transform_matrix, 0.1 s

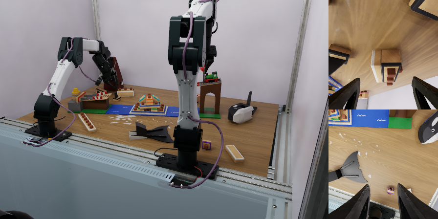R 255 -257 263, 27 12 -95, 35 -93 -2, 35. L 522 316 65, 22 -44 -87, 88 47 -1, 68. Camera -722 -550 503, 85 38 -37, 41 -91 0
right matrix: 0.895 0.354 0.271 0.255 0.333 -0.935 0.121 -0.257 0.297 -0.018 -0.955 0.263; gripper: 0.035
left matrix: -0.414 0.882 0.224 0.522 0.765 0.471 -0.440 0.316 -0.494 -0.011 -0.870 0.065; gripper: 0.068

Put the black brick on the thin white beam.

right matrix: 0.895 0.353 0.272 0.255 0.332 -0.935 0.121 -0.257 0.297 -0.018 -0.955 0.263
left matrix: -0.407 0.884 0.231 0.523 0.766 0.468 -0.440 0.316 -0.497 -0.002 -0.868 0.068; gripper: 0.069
